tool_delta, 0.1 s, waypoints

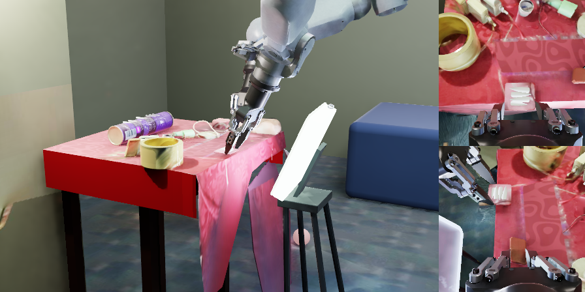R 48 323 1329, -27 85 -46, -86 0 51, 24. L 31 323 1201, -37 90 22, 51 0 86, 50. Camera 347, 0 26 97, 100 0 0

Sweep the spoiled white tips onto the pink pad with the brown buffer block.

R492504500499500499486 L520498513500500500486
